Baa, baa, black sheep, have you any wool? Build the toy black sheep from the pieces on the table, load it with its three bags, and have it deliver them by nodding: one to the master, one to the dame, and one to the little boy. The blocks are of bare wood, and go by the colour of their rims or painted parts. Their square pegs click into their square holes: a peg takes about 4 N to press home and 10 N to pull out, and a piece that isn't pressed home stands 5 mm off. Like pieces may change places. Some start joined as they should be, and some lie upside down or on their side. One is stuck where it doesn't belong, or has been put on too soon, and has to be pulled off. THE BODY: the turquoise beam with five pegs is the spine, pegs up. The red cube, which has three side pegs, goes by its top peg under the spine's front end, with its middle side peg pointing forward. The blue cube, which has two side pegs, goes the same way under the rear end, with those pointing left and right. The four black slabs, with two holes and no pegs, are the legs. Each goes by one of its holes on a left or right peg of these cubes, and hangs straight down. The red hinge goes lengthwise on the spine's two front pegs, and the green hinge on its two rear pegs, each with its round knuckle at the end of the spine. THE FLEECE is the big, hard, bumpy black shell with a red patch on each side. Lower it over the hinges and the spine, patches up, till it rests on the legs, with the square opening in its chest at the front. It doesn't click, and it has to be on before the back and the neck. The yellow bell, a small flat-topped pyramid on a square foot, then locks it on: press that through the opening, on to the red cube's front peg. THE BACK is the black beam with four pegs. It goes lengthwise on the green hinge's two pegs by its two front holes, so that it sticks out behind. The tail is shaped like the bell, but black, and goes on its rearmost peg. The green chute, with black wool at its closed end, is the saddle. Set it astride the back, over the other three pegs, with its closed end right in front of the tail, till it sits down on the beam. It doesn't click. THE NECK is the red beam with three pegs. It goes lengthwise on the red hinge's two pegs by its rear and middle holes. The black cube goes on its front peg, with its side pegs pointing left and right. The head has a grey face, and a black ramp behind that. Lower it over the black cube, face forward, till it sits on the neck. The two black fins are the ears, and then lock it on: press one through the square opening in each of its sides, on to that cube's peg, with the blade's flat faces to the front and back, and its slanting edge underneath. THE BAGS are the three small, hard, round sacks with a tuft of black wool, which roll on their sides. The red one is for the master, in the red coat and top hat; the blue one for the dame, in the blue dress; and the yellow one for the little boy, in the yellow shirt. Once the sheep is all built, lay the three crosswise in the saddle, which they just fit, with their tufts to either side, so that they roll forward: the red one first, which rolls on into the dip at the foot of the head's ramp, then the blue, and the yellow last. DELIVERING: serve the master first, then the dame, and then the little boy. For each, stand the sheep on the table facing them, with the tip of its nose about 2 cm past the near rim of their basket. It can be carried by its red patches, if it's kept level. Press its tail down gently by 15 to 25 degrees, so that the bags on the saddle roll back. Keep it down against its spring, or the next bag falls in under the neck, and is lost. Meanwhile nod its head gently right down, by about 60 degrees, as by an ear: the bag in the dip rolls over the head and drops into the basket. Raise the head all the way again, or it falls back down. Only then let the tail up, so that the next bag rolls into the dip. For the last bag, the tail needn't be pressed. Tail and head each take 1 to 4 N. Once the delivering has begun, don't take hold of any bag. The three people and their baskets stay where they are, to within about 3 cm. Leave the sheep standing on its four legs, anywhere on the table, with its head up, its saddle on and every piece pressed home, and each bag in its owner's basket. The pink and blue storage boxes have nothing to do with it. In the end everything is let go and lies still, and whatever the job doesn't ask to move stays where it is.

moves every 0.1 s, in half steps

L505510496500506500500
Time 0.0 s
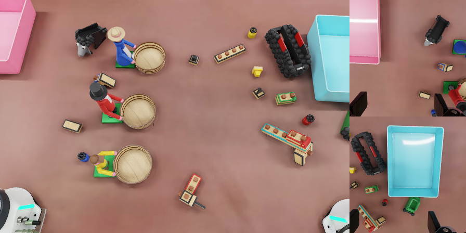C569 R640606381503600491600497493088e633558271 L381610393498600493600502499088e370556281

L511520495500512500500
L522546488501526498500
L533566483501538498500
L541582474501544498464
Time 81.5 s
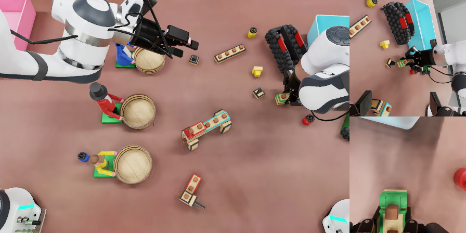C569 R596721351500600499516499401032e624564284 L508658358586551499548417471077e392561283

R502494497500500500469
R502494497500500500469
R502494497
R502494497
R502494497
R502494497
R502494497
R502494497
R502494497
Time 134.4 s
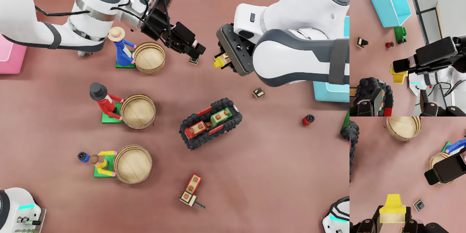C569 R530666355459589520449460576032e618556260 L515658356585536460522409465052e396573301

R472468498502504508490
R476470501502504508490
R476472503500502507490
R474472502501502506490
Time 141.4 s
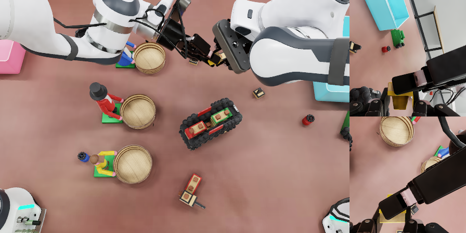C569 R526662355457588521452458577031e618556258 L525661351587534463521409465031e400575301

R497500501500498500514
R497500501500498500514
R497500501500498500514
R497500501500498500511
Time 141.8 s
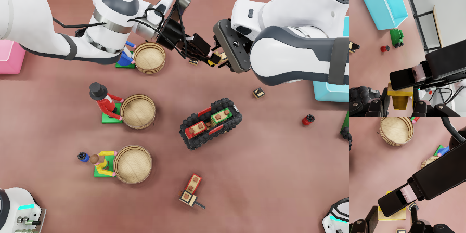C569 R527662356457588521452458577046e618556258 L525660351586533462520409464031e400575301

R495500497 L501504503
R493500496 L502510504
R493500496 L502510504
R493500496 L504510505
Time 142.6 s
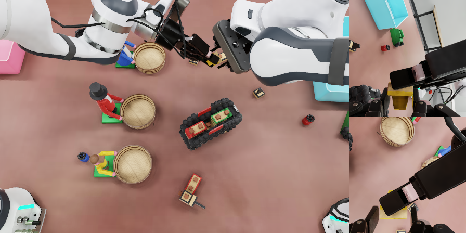C569 R526663355457588521451458576046e618556259 L524660350586534462520409465031e400575301

L507506504
R504486498 L506502506
R511472495 L506500506
R524446489 L506498506
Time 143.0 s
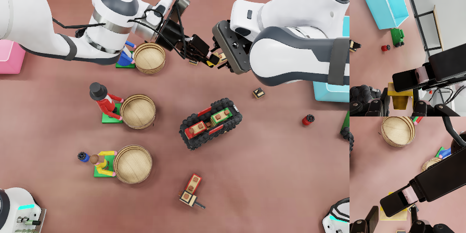C569 R526662355456588520450458576046e617556258 L525661351586534462520409465031e400575301

R539420485 L505498503
R537424488
R536424485503506499500
R528432480504506501500
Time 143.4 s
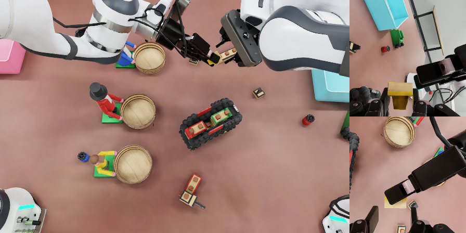C569 R530655354457588519450459576046e616555249 L525661351587533463520409465031e400575302

R517446468500504500500 L493494486504500505490
R510456459496504499500 L486488474509500508490
R502464439492506497540 L469486449518500512490
R496468423489508495540 L450486424524502518490
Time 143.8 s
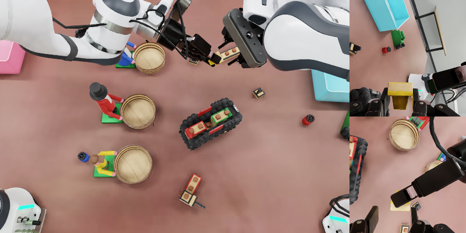C569 R530651349459590516448462576053e615555242 L525660350586536464521410462031e400573299

R493468416489510495540 L435488406527502520490
R493480413487512494529 L423490396531504523490
R495492413486512493515 L415492393532504524490
R498506412486512493500 L412496394532502524490
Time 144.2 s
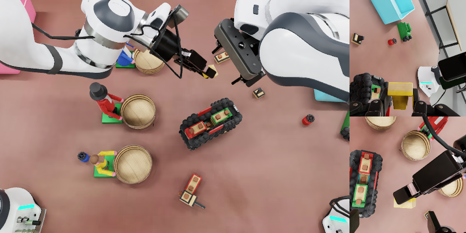C569 R527649337463592509447470579088e614556236 L520659338583547469528418451031e396564288

R504510433490512493500 L424498416526502519490
R506530444490512493500 L423502418526502519490
R508548452488512492500 L421506416528502519490
R507566454485512490500 L419508413530502520490
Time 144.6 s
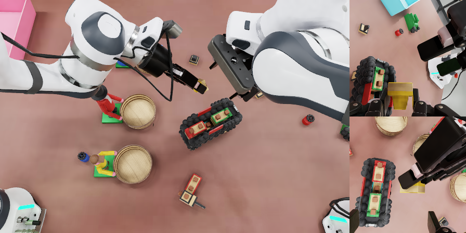C569 R526654329466594505447477581088e613556234 L513660327578557475534427441031e392558276

R506554466488512492500 L430506425525502517490
R505562477488512492500 L428512424525502517490
R503570488487510491500 L428520424527502518490
R504584491485510490500e509492588 L424532419530502520490
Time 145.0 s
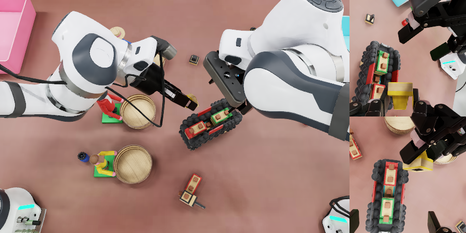C569 R527663324472596500447485584088e613556237 L506663317573566481539437433031e388554266

R501570496487510494500 L436524434523502515490
R496568495485510497500 L440536441524502514490
R494568494485510497500 L444548451524500514490
R496574492484510494500 L444564451528500516490
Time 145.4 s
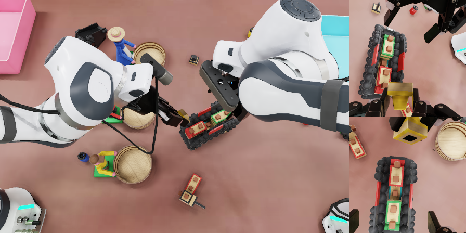C569 R527674322476597494448492585088e614555249 L500670309567573489543449426031e386553260

R494558494489508495500 L454552457523500513490
R492546494489508498500 L462560467523500513490
R492534497491508499500 L470570480524500514490
R494530498494508498500 L473586487526502515490
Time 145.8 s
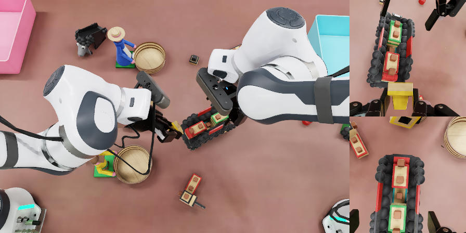C569 R527681321478597489449498586088e617556260 L496678304562578499546462420031e388553259

R494520501496508499500 L482578488520502513490
R493510503497506501500 L488584492519502515490
R493502503498506499500 L499580502520500513490
R495498504500506500500 L502564504517500511490
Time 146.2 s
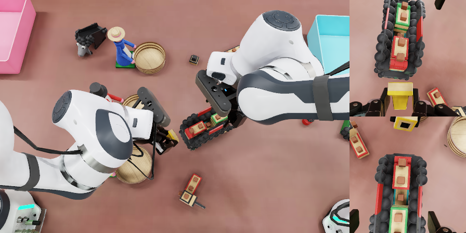C569 R527684320478597488449500586088e617557264 L493690302557582507548473416031e396556265

R494496506500508500500 L505568503517502511490
R495496504500508500500 L504554508514500512490
R495496504 L502542511513500509490
R498498503 L501546510515500510490
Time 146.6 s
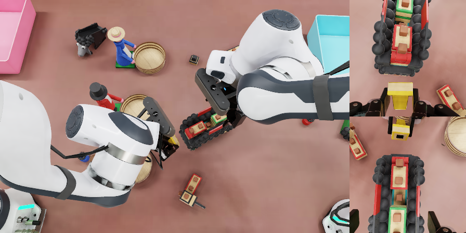C569 R527683321478597488451500587088e618557264 L494698302553584511548481415031e405561267

L500550507518500509490
L498552506519500510490
L502550504518502509490
L505544503514502507490
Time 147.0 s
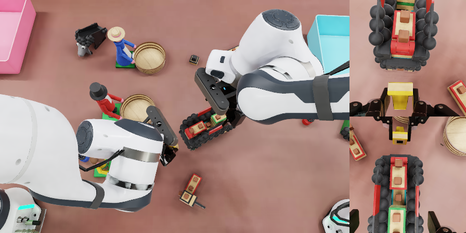C569 R526683321478597488452499588088e617557264 L493706302548586518549491413031e413565261

L504532508509500504490
L504524512508500503490
L502518516507500500490e523516465
L502514516507500500490e519514460
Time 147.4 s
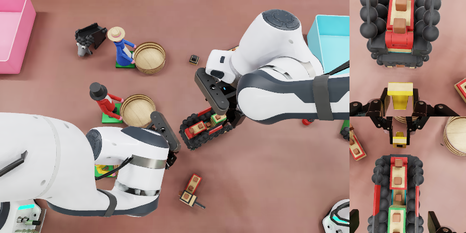C569 R526683321478597488452500588088e618557264 L493710302546586522549496413031e419568257

L502514508507500500490
L502516501
L502514501504500501490
L503508507
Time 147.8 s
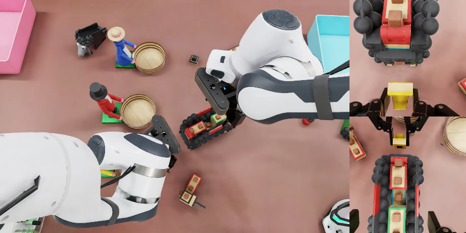C569 R527683321478597488452500588088e618557264 L493713302544587524547500412031e422571252

L502502511
L503498509
L502494508499496494490
L502494508499496494490
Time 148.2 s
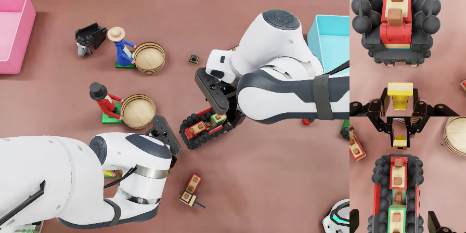C569 R527683321478597488452500588088e618557264 L493714302544586524547501412031e423571251

L501494506499496494490
L499496502
L497500498
L493502496
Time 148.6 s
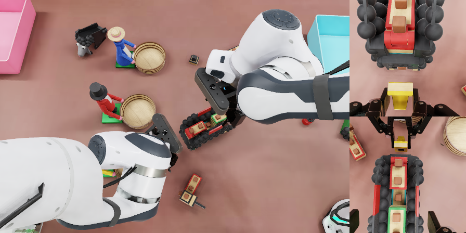C569 R527683321478597488452500588088e618557264 L494713303545586525549500413031e422571251

L495502497
L496500499
hold
hold
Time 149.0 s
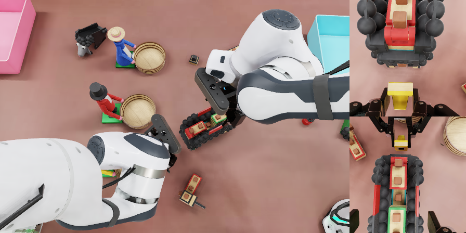C569 R527683321478597488452500588088e618557265 L493713303545586525549500413031e422571250

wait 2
R497522498
R493540496
R491546492
R490552486
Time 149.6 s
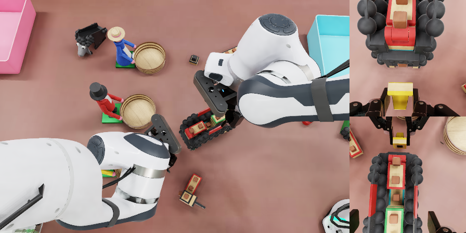C569 R526687321478597490451498587088e618558269 L493713303545586525549500413031e422571250

R490550486
R492544490
R494538491
R496532492
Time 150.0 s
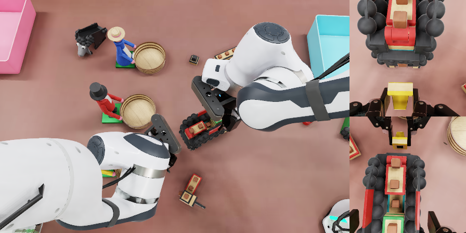C569 R524692320477597488451499587088e619561276 L493713303545586525549500413031e422571250

R497528493
R497526493
R499520494
R501518496
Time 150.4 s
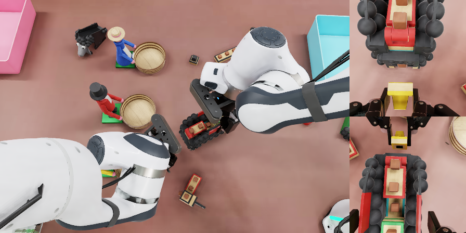C569 R524695320477597488451499587088e618562278 L494713303545586525549499413031e422571250

R502514497
R502512497
R502510497
R504510498
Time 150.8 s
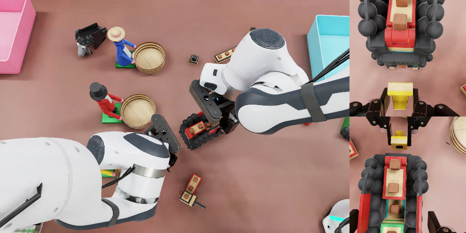C569 R523696320477597488451499587088e618562279 L494713303546586525549499413031e422571250

R504508498
R504508498
R504508498
R502506497
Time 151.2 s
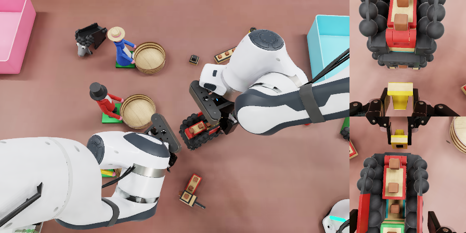C569 R524696320478597488452500588088e618562279 L494713303545586525549499413031e422571250

R503504499
R503502499502500501460
R503500499502500501460
R503500499500500500460
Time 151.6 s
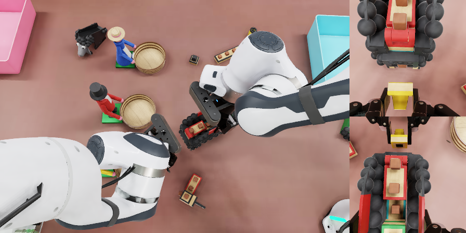C569 R524697319477597489452499588073e617563279 L493713303545586525549499413031e422571250

R503498499500500500460
R503498499500500500460
R503498499500500500460
hold
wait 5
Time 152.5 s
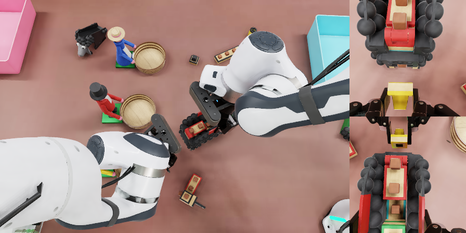C569 R524697319477597489452499588073e618562279 L493713303545586525549499413031e422571251

hold
hold
L505500503
L510500507
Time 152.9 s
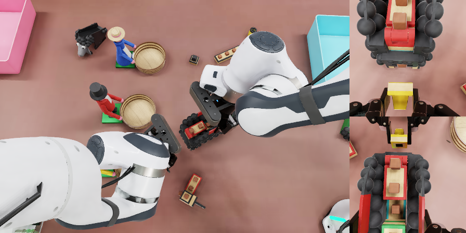C569 R524697319477597489452499588073e618562279 L493713303545586525549499413031e422571251

L513500509501500503490
L520500513
L522500517
L523500520504502505490
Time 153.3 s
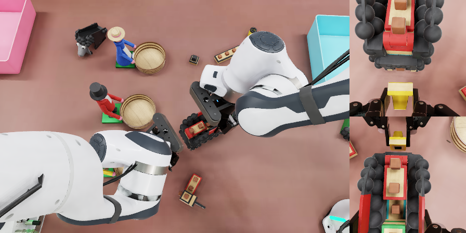C569 R524697319477597489452499588073e618562279 L495713303546586524549498413031e422571253

L517502518504502505490
L510506514503502507490
L508508510503502507490
L504508508503502507490e515514488
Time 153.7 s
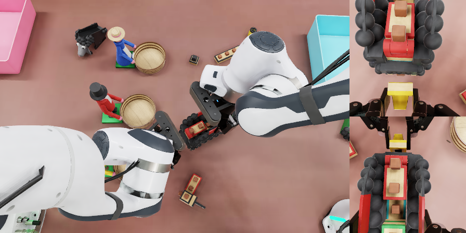C569 R524697319477597489452499588073e618562279 L496712304546586523548498413031e422571254

L504508508504500505490e514514486
L503508507
L502512501
L502512504
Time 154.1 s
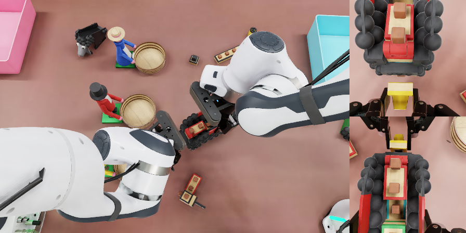C569 R524697319477597489452499588073e618562279 L497712304545586524548499412031e423571254

L504510505
L503510507
L503506507
L501502506
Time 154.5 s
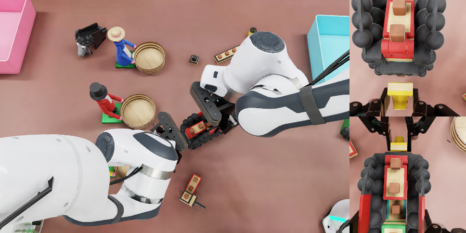C569 R524697319477597489452499588073e618562279 L497714305544586525549500413031e424573252

L501498503
L499496502
L498496499
L499496497
L499496497
L499496497
L499496497
L499496497
L499496497
L499496497
L499496497
L499496497
L499496497
L503496499
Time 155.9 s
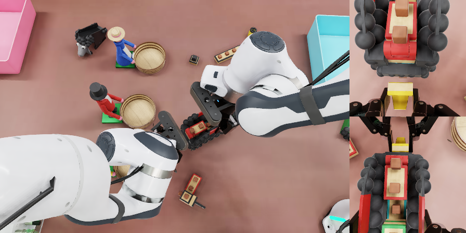C569 R524697319478597488452499588073e618562279 L497713305544586525549501413031e425573253

L507498500498504499490
L509498501
L509500504
L510500507
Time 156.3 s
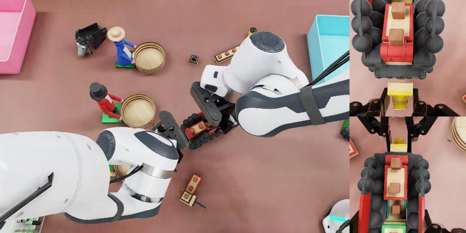C569 R524697319478597488452499588073e618562279 L498713305545586524547500412031e424573254

L510500507
L508502506
L507502504
L507504504
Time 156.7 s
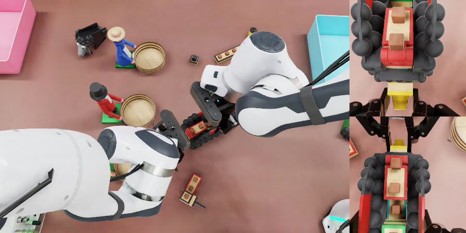C569 R524697319478597489452499588073e618562279 L499713306545586524547500412031e424573254

L504504505
L504504505
L504504505
L504504505
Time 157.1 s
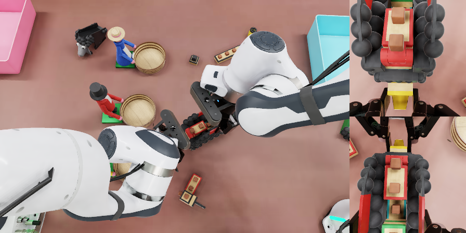C569 R524697319478597489452499588073e618562279 L499713306545586524547500412031e424573255

L504504505
L504504505
L502504504
L503504502
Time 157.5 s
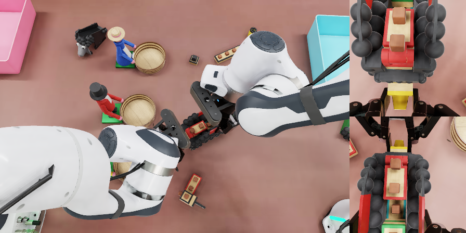C569 R524697319478597489452499588073e618562278 L499713306545586524547500412031e424573255

L503504502
L503504502
L503504502
L503504502
L503504502
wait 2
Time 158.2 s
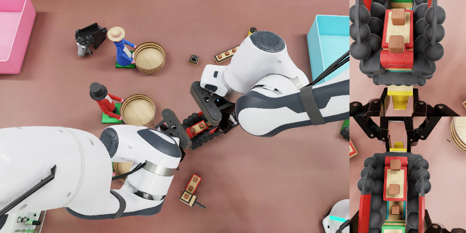C569 R524697319478597489452499588073e618562278 L500713306545586524547500412031e425573256

L497502501
L496502499
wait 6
L496504499496498509490
L494510501492498516490
L499508502491498513490
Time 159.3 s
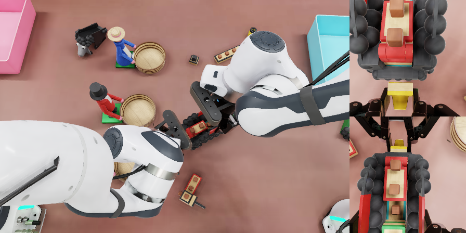C569 R524697319478597489452499588073e618562278 L498714305540589523547501412031e425574259

L506504509494498506490
L508502513
L506504502
L509506489
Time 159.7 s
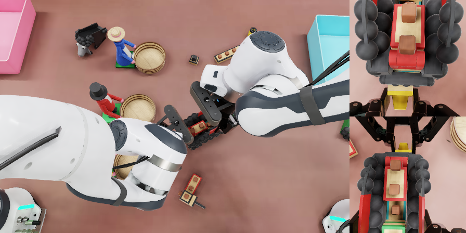C569 R524697319477597489452499588073e618562278 L499714308539590522549500413031e424574266

L511504491
L509502494
L509500497
L508500498
